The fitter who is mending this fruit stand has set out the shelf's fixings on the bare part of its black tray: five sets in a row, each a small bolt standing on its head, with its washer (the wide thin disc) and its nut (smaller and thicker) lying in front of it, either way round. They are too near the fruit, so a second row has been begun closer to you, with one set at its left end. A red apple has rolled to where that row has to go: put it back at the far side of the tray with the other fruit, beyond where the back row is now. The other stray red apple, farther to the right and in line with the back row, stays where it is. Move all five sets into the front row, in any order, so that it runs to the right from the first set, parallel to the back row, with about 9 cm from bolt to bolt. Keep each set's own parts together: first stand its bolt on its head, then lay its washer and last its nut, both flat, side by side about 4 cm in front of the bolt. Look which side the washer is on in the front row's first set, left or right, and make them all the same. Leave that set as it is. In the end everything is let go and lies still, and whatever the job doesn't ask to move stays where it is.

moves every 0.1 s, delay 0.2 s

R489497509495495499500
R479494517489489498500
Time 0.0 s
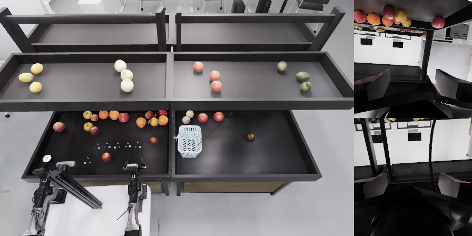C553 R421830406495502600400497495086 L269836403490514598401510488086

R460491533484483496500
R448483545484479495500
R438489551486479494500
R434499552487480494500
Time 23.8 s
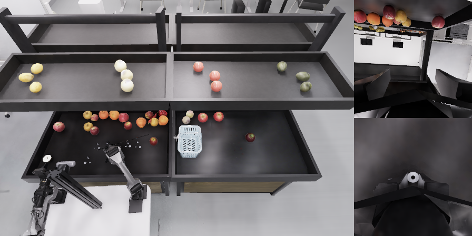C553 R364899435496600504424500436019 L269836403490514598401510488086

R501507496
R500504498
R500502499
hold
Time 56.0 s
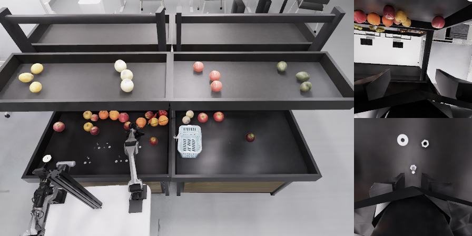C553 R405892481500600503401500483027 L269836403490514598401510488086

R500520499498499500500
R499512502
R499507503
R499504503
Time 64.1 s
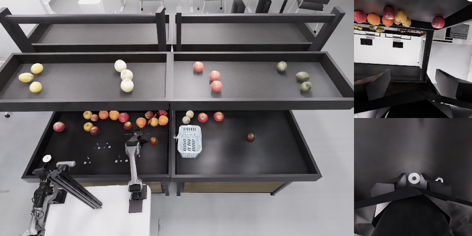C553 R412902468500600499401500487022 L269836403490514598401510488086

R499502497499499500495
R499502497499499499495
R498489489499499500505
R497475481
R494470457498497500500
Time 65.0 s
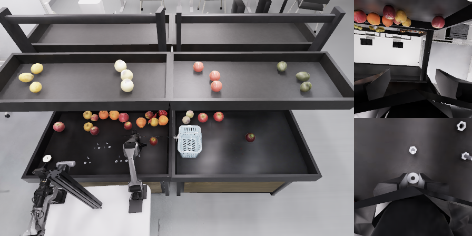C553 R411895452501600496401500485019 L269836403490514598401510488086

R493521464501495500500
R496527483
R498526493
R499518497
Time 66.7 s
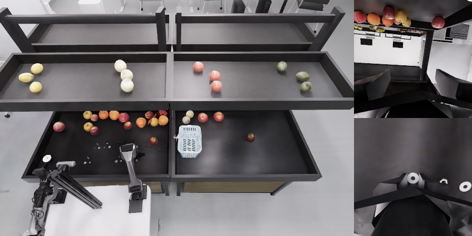C553 R408902434500600500403500477021 L269836403490514598401510488086

R502470502
R498463525
R494461551
R491476567503501500500
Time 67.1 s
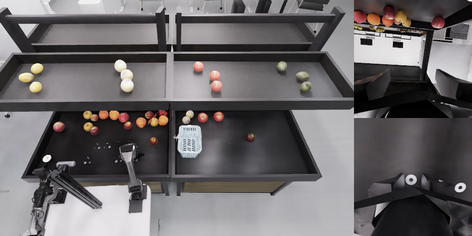C553 R408898434500600496403499477029 L269836403490514598401510488086

R491492569
R494502559
R495503551
R497499539
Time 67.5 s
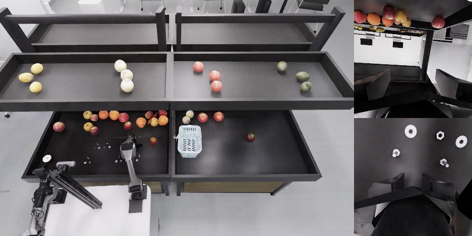C553 R403894454499600498403499477029 L269836403490514598401510488086

R499496531503502499500
R501492520503502499500
R502488513503502500500
R502485510503501500500
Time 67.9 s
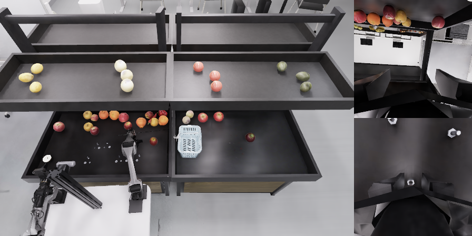C553 R401899465500600496403499477029 L269836403490514598401510488086

R502484509504501500500
R502484509504501500500
R502484509504501500500
R502485509504501500500
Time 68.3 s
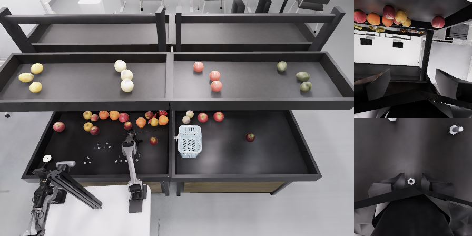C553 R401899465500600495403499477029 L269836403490514598401510488086

R501487507503501500500
R501492504
R500497502
hold
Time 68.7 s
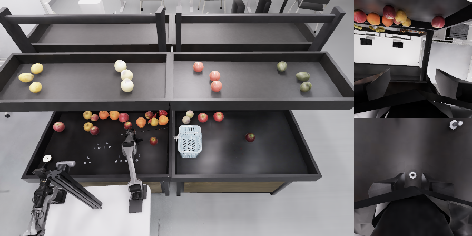C553 R402896467500600498402500478029 L269836403490514598401510488086

hold
hold
hold
R500510500
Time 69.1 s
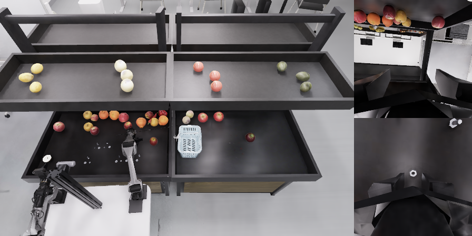C553 R402896468500600498402500478029 L269836403490514598401510488086

R500520501
R500524501
R500524501
R499516502
R499509502
R499506502
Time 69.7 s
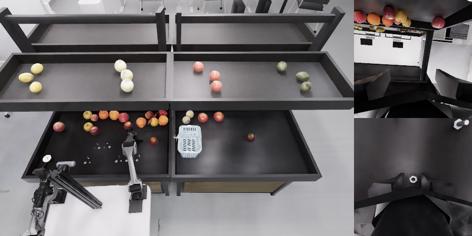C553 R402901467500600497402500478029 L269836403490514598401510488086

R499505502
R500505501
R500504501
R500502500
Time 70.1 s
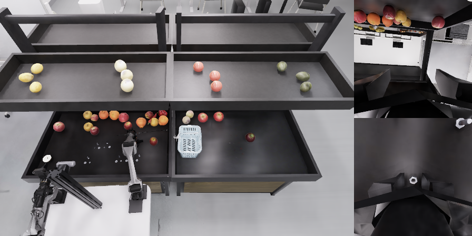C553 R402902467500600497402500478029 L269836403490514598401510488086

hold
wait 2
R500501500501500500478
R500501500501500500478
R499502498500500500490
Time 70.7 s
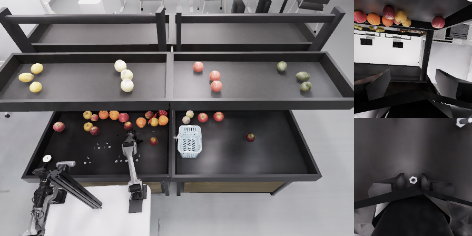C553 R402902468500600498402500478024 L269836403490514598401510488086

R499501496
R500501497
R500501497
R502489492
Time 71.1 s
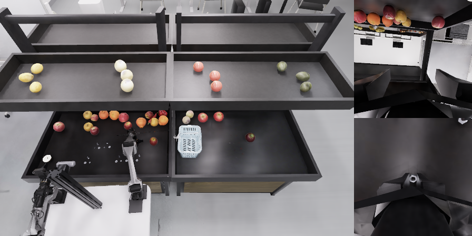C553 R402902468500600500402500478012 L269836403490514598401510488086

R504478488
R513473471499502500490
R521469458500504500490
R528474448501506500504
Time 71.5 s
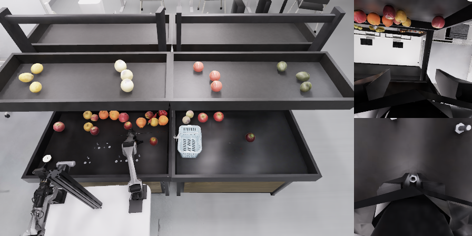C553 R403900464500600498402500478012 L269836403490514598401510488086

R530480445502507500500
R529492449502507500490
R526501452502507500490
R519516469502505500504
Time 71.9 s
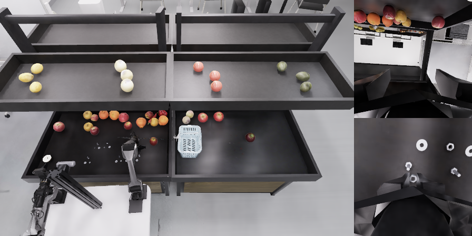C553 R412892445501600496401500484012 L269836403490514598401510488086

R512527482501503500500
R506528496
R503527499500500500490
R501519500
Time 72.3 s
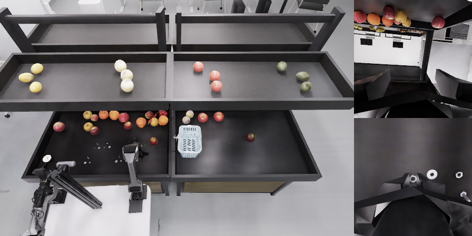C553 R417896434501600498400500490012 L269836403490514598401510488086

R501512499499500500504
R501507499
R501506499
R501506498498500500490
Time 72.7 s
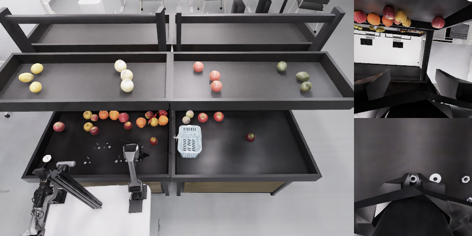C553 R418900434501600499400501490012 L269836403490514598401510488086

R501506498
R501504499499500500504
R501502501
hold
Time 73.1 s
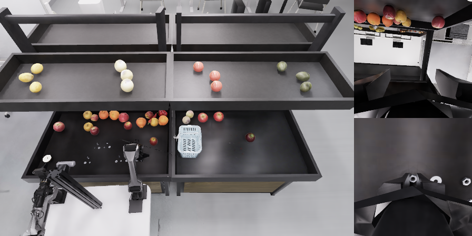C553 R418901433501600498400501490012 L269836403490514598401510488086

R500501501500500500490
R500500501500500500519 L501507502493501500460
R500500501500500500519 L503515504485502500460
R500483500501500500513 L505520507475503500460
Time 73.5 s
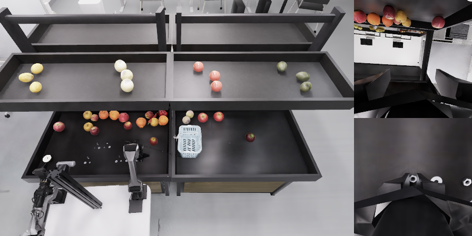C553 R418901434501600498400501490014 L269836403490515598401510488079

R501466498503500500500 L507518509469505500476
R501440497509500500500 L510502517467507501489
R502424492513501500500 L513491525468508501500
R502418485518501501500 L517481543469509501500
